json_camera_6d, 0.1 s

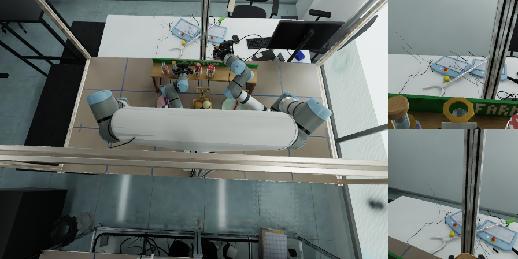R 161 -568 1208, -32 -68 65, 93 -34 10, 32. L -80 -493 1378, 0 -68 73, 100 -1 -1, 39. Camera 1540, -1 -29 -96
{"right": {"position": [0.161, -0.568, 1.208], "rotation": [-0.157, -0.643, -0.750, 0.934, -0.343, 0.098], "gripper": 0.032}, "left": {"position": [-0.080, -0.493, 1.378], "rotation": [-0.016, -0.729, -0.685, 1.000, -0.014, -0.008], "gripper": 0.039}}

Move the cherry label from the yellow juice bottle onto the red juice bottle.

{"right": {"position": [0.161, -0.568, 1.208], "rotation": [-0.157, -0.643, -0.750, 0.934, -0.343, 0.098], "gripper": 0.018}, "left": {"position": [-0.080, -0.486, 1.358], "rotation": [-0.017, -0.728, -0.685, 1.000, -0.014, -0.010], "gripper": 0.026}}
